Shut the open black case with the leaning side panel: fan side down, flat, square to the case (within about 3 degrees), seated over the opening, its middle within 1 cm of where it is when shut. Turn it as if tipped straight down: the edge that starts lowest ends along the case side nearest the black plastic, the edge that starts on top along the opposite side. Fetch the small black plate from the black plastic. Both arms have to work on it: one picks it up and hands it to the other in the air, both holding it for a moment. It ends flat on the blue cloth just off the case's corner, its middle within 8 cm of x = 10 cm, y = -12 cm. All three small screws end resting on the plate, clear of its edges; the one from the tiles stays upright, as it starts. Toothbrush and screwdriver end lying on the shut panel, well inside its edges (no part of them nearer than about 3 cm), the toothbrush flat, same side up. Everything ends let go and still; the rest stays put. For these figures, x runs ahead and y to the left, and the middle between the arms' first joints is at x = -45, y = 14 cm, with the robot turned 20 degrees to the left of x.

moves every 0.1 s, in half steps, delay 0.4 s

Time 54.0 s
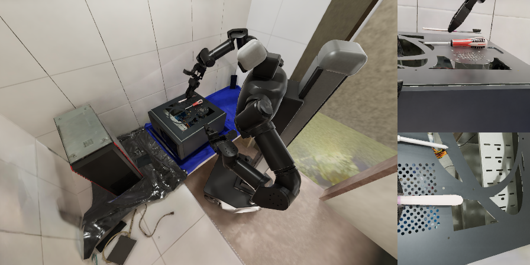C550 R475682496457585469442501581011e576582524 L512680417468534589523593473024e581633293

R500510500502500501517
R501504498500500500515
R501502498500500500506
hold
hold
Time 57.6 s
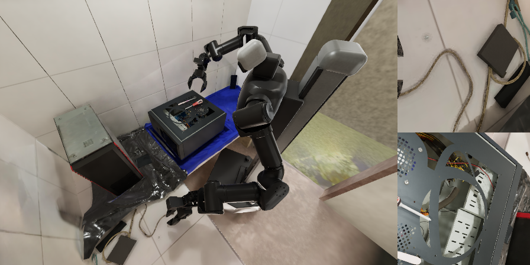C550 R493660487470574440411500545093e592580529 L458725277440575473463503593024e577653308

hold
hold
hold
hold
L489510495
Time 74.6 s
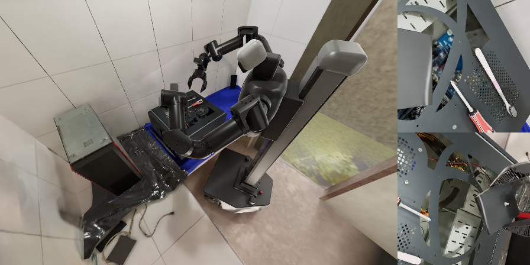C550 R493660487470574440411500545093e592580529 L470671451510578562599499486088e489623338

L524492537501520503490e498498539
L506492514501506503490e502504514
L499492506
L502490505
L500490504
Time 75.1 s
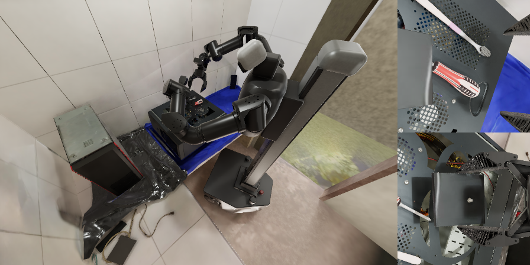C550 R493660487470574440411500545093e592580529 L483671468528578556590499456088e485619352

L500490504
L500492504
L501494503
hold
hold
hold
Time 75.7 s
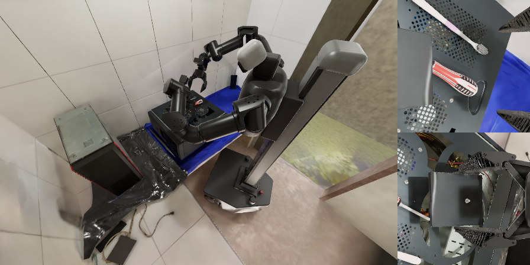C550 R493660487470574440411500545093e592580529 L483670468528578556590499456088e485620354

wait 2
R492512485
R486522470
R482534455500500500500
R479538447
R483534449501500498500
R486526457
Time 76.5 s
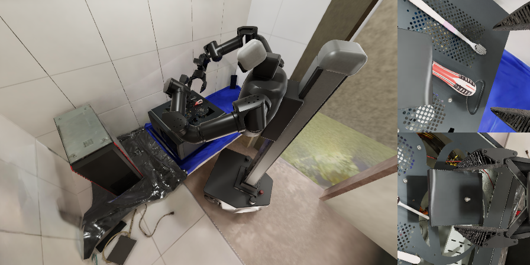C550 R491662485470574440411500545093e590580529 L483670468528578556589500455088e485619354

R487516467
R491510473
R491506478
R491504478
R491502478
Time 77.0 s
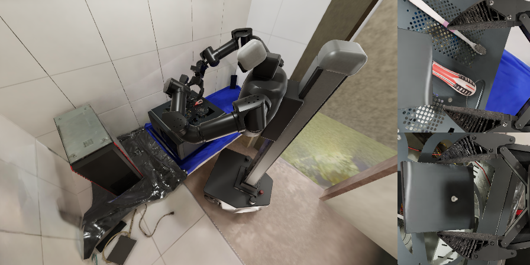C550 R487669475469574441411500546093e583581527 L483670468528578556589500455088e485619354

R491502478
R496502487
R499502493
R499500497500500500474
R500500496500500500474
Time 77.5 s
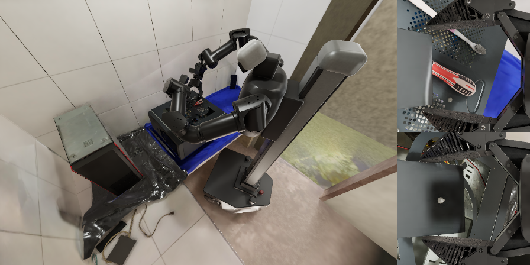C550 R484670470469574441411500546093e580582526 L483670468528578556589500455088e485619354

R500500496500500500479
R499500497500500500484
R499500497500500500484
R499500497500500500484
L500500500500500500514
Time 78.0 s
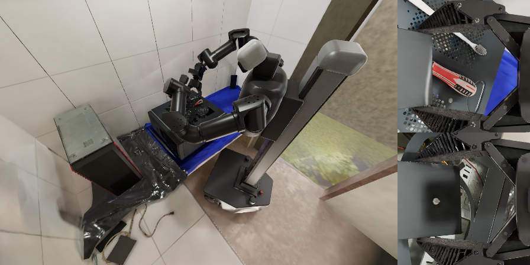C550 R484670469469574441411500546084e579582526 L483670468528578556590500455088e485619354

L500500500500500500506
L500500500500500500505
hold
hold
hold
hold
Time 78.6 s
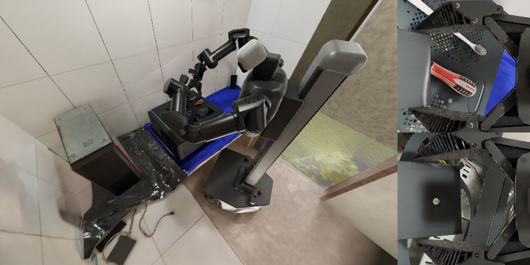C550 R484670469469574441411500546084e579582525 L483670468528578556590500455092e485619354

L499488497
L498476495
L488470483
L481472470
L473476455
L471478445
L471484450
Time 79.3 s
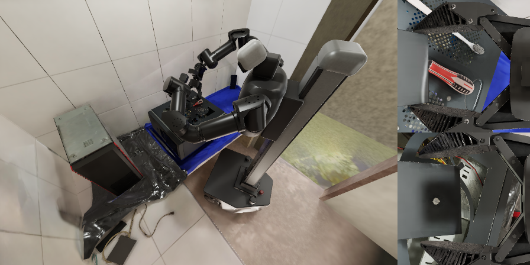C550 R484670469469574441411500546084e579582525 L483666467529578556589500455092e485618352

L477486462
L487492480
L495496493
hold
hold
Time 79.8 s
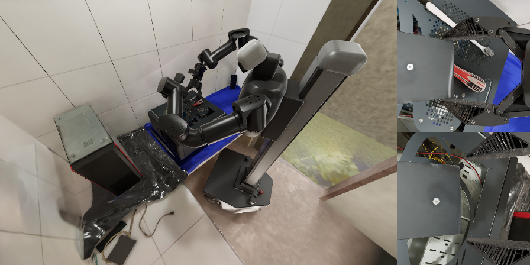C550 R484670469469574441411500546084e579582525 L477662456528578556589500455092e485614344

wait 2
R520502523500506500490
R539502547500512500490
R562504573500520500490
R575502582500522500490
R580500589498522499490
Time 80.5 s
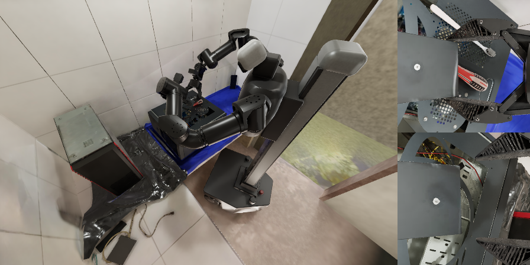C550 R485670470468574441412500547084e583582527 L477661455528578556589500455092e485614342

R579500589498522499490
R579500589500524500490
R578500586500524500490
R576498585499524502490
R575498587499524502490
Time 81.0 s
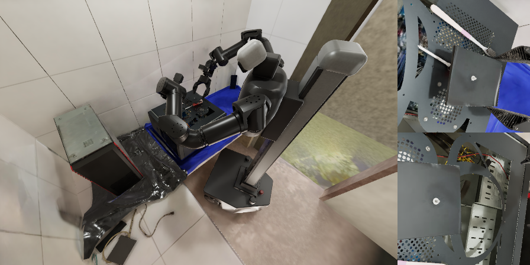C550 R503670492458575448422500563084e608587531 L476661455528578556590500455092e485614342

R575496587497524501490
R572494588498524504490
R571496589500524504490
R573500590499524502490
R573518590500526500490
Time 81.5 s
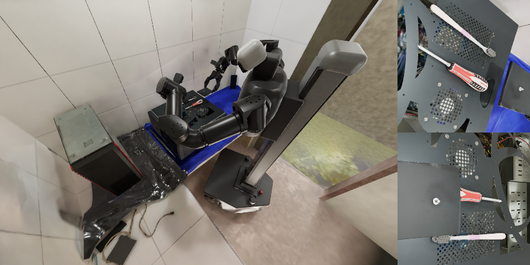C550 R524672515449575458437501578084e637601526 L476661455528578556590500455092e485614342

R571536591500526500490
R555572570498522499490
R538598555498522499490
R521618526496516498490e496536489
R505624512498512499490e486540497
